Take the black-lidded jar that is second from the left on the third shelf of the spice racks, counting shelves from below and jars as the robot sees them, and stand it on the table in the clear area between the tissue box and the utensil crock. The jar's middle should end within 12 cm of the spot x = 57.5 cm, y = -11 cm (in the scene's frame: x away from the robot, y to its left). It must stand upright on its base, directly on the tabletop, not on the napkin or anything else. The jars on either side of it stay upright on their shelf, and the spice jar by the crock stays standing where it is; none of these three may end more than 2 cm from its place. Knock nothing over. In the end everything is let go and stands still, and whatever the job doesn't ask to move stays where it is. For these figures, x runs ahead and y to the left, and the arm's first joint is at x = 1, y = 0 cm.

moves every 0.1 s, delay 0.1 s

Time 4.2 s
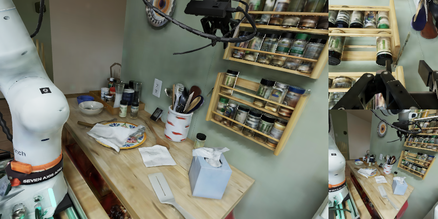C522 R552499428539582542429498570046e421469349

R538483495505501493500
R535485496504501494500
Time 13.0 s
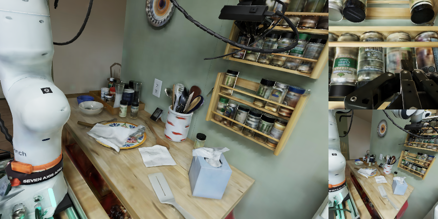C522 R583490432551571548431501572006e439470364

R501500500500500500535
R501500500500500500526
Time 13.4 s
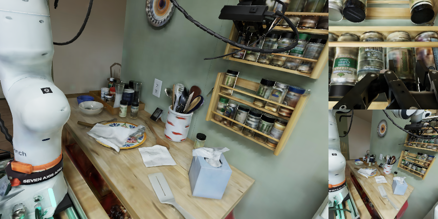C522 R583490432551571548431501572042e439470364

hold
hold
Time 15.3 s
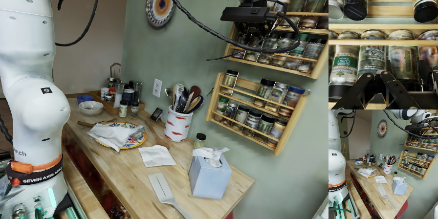C522 R586490434552571547431502573046e441470366

R502496502
R501496502
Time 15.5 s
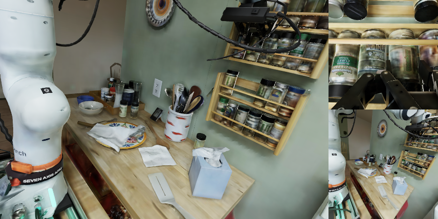C522 R586490434552571547431502573046e442470366

R501497502
R501498502
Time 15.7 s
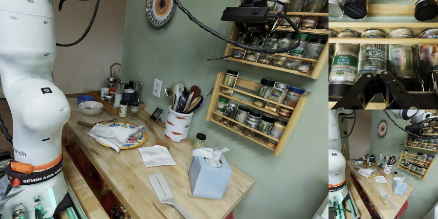C522 R586490434552571547431502573046e442471366

hold
hold
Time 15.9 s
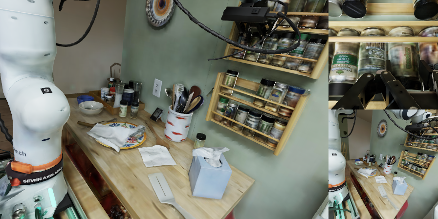C522 R586490434552571548432501573046e442471366

R499500500500499500460
R499500500500499500460
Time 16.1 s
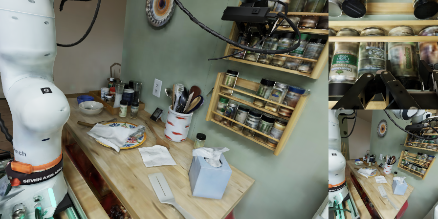C522 R587489434552571548432500573046e442471367

R499500499500499500460
R499500499500499500460
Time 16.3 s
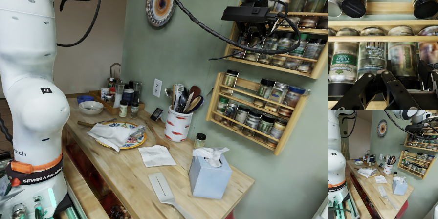C522 R587489434552571548432500573045e442471367

R499500499500499500460
hold
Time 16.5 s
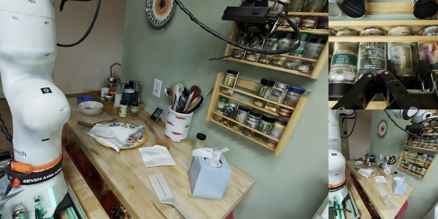C522 R587489434552571549431500573045e442471367

hold
hold
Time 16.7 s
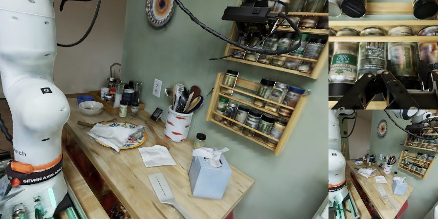C522 R586489434551571549431500572045e442471367

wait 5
R498499499
R497497498
R495497496
R493497495
R493499495
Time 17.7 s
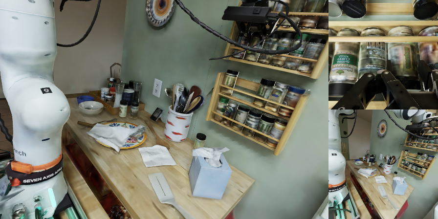C522 R586489434551571549431500572045e442471366

R492500495
R493501495
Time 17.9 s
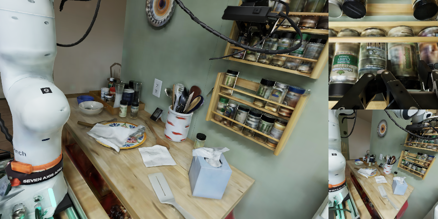C522 R586489434551571549431500572045e442471366

R493501495
R493501496
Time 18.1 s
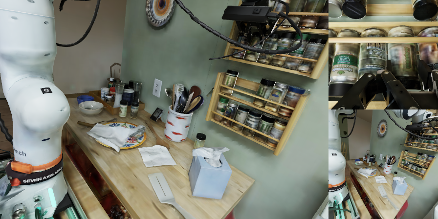C522 R586489434551571549431500572045e442471366

R494501496
R494501496
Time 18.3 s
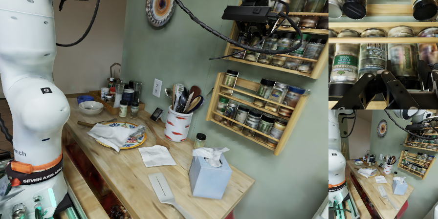C522 R586489433551571549431500572045e442471366

R495501497
R496501498
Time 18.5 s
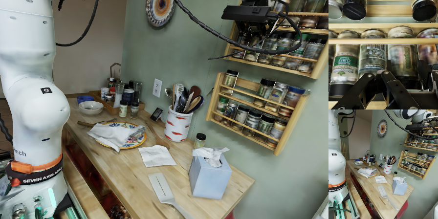C522 R585489433551571549431499572045e441470365

R498501499
hold
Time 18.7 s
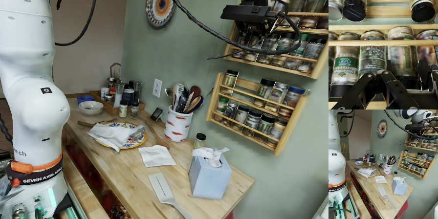C522 R584489432550571550431499572045e440470365

R501500502
R502500502
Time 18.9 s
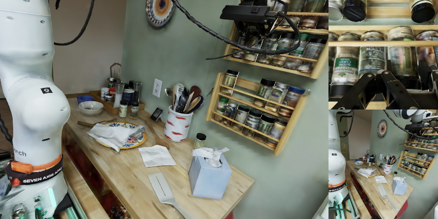C522 R584489432551571549431500572045e440470364

R502500501499501500514
R502500501500501500506
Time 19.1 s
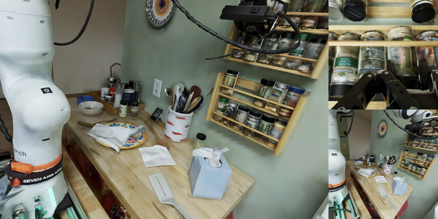C522 R584489432551571549430500572045e440470364

R502500501500501500506
R502500501
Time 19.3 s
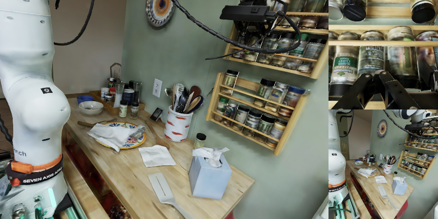C522 R584490432551571549430501572050e440470364

hold
hold
hold
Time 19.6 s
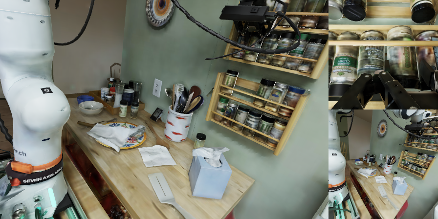C522 R584489433551571549431501572050e440470364

R502500499
hold
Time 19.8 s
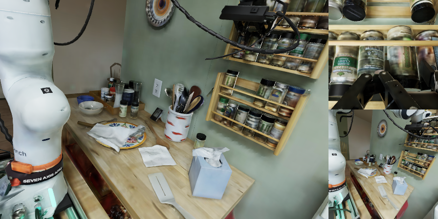C522 R584489433551571549431500572050e440470364

hold
R504500502
R506500504
R506500504
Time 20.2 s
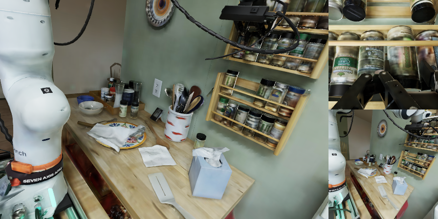C522 R584490433551571549431500572050e440470364

R506499504
R505498503
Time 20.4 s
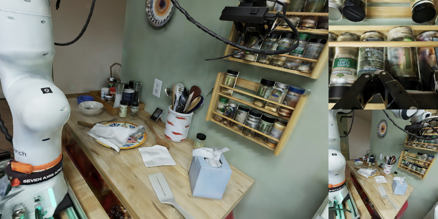C522 R585490433551571548431500572050e440470365

R504496502
R503496502
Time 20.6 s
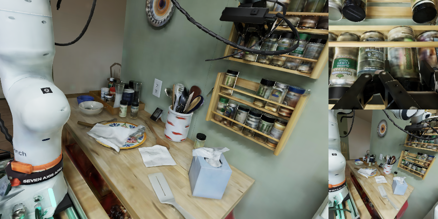C522 R585491433551571548431501573050e441470365

R503496501
R502497501
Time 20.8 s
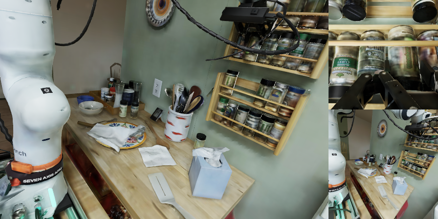C522 R585490433552571548431501573050e441470365

R502498501
R500500501
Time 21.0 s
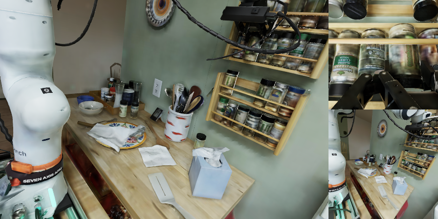C522 R586490433552570548431501573050e441470365

hold
hold
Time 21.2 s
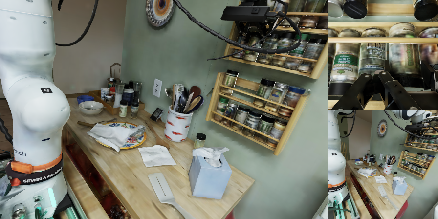C522 R586489434552570548431501573050e441470366

R499500500500500501460
R499500500500500501460
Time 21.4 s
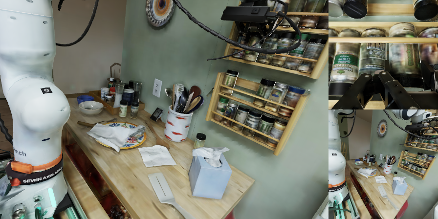C522 R586489434552570548431501573049e441470366

R499500500500499501460
R498501500500499501460
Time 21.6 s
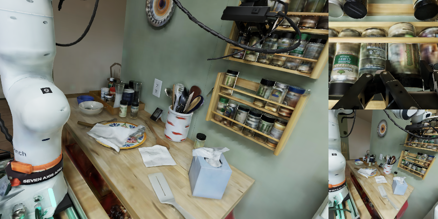C522 R586489433552571548432501573048e441470366

R498501500500499501460
R499501501
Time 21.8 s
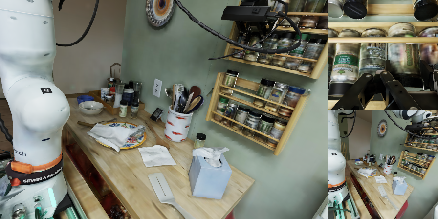C522 R586489433552571548432501573048e441470366

hold
hold
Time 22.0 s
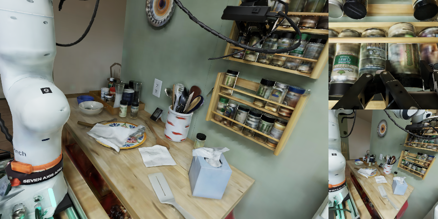C522 R586489433552571548431500573048e442470366

hold
hold
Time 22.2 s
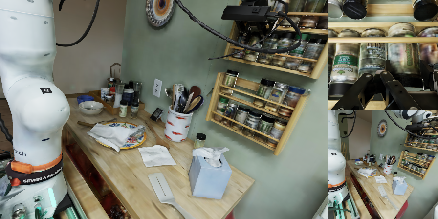C522 R586489434551571548431500573048e442471366

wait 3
R499497501502500498490
R499494501504500496490
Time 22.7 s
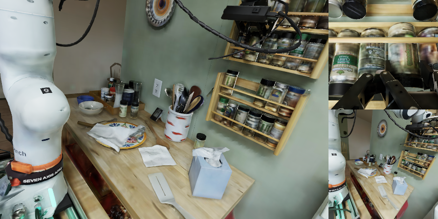C522 R586489434551571548431500572048e442471366

R498493500507500492490
R498492498510501488490
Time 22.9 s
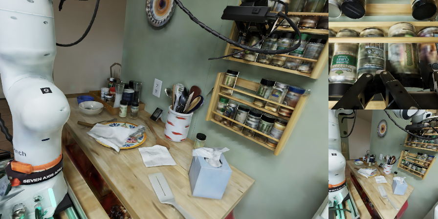C522 R586489434551570550431500572048e442470366

R494493495513501485490
R490494493514501484490
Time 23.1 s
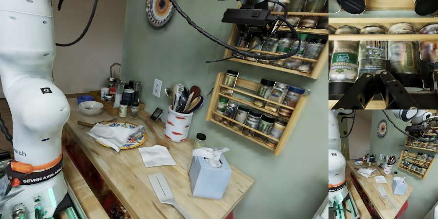C522 R587489434553567551431500572048e441470366

R486495491514501484490
R485495490514501484490
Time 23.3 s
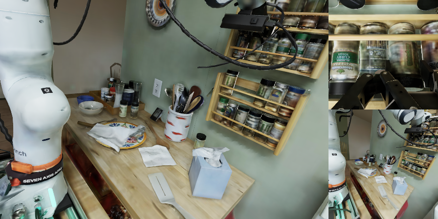C522 R588489435558560556431500572048e439470364

R485496491513501485490
R485496491512501487490
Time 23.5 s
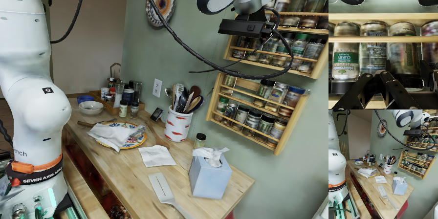C522 R587489434562552559431500572048e436469361

R486496492511501488490
R487496492510501489490
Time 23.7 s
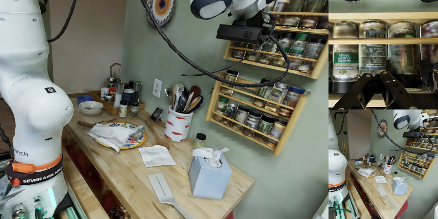C522 R586489433564544562431500572048e435469359

R488496492509501489490
R489495492509502489490
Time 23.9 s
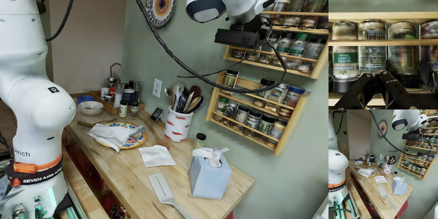C522 R585489433567536565430499572048e434469357

R490494492509502489490
R490492492509502490490
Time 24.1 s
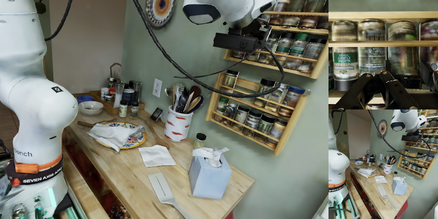C522 R585489433569530567430500572048e434469355

R489490491508501491490
R489487489507501491490
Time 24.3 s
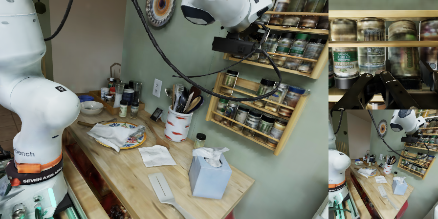C522 R584488432570523568431500572048e434469353

R487484487506501493490
R487481485505502494490
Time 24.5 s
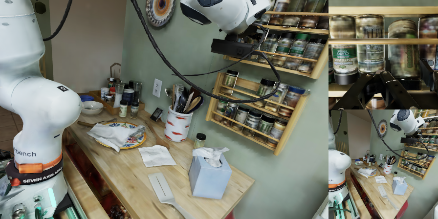C522 R583487432570519568430500572048e435470351

R483473482504502496490
R480465478503501497490
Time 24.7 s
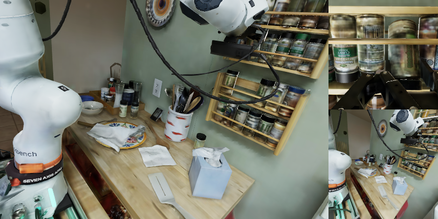C522 R583487432571516568431501572048e434470350

R472459471501501500490
R467461468499501503490
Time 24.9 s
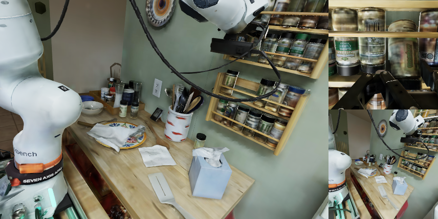C522 R581483430572515568431502572048e433470347

R458476467496497506490
R452494468494494508490
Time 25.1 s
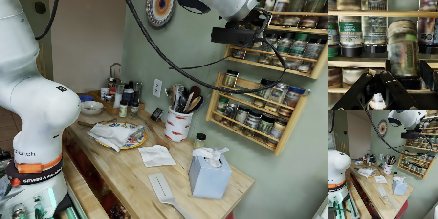C522 R578476426571515568430502572048e429470344

R459506475495494508490
R461522478495492508490
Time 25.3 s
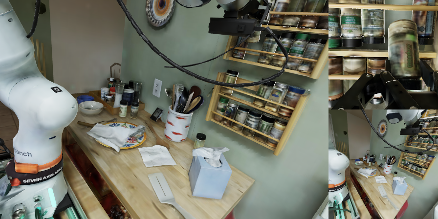C522 R573474422568519570428502569048e423471341

R462533484494490507490
R461540488493488507490
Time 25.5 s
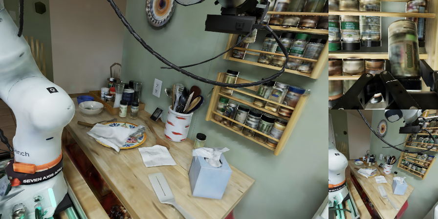C522 R569476420565523573425502566048e419472339

R466545492494489506490
R470548496495490506490
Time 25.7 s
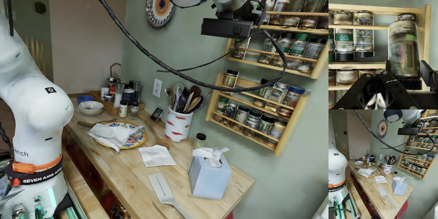C522 R564482419559528576421501561048e416472337

R474550499495491505490
R480539499496493503490
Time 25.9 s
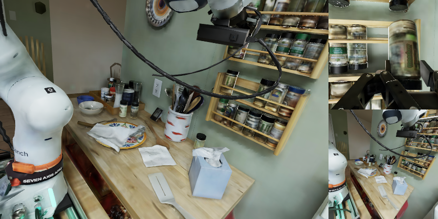C522 R561488419554531578418500557048e415473335

R481538502496494502490
R481538505496494501490
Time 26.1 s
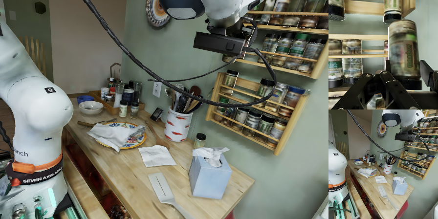C522 R559493419552534579416499555048e415473334

R479543507495494501490
R482534505496495501490
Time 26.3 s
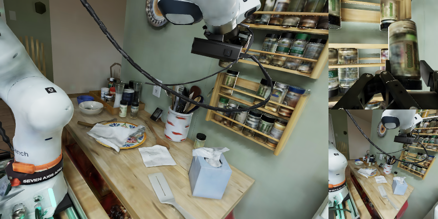C522 R557500420549536579415499552048e415473334

R481535506497496501490
R481536507497497501490
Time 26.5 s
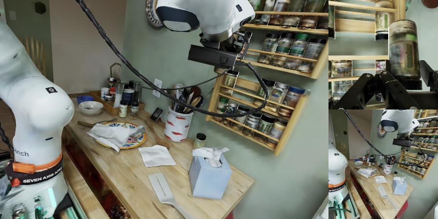C522 R555506422546539580414499550048e416473333

R479542509496497501490
R483533506497499501490
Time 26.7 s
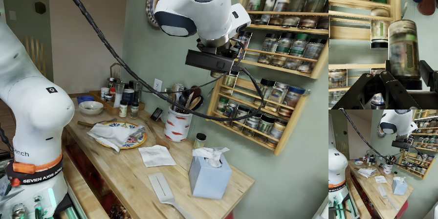C522 R553511423544541580412499548048e416473333

R484533507497500500490
R484534509497502500490
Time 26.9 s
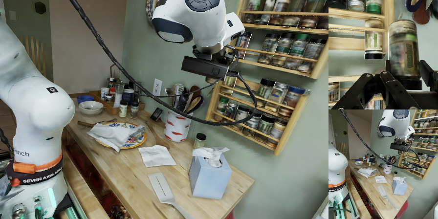C522 R551516425542543580412499547048e416474333

R482540511497502500490
R485532509498502500490
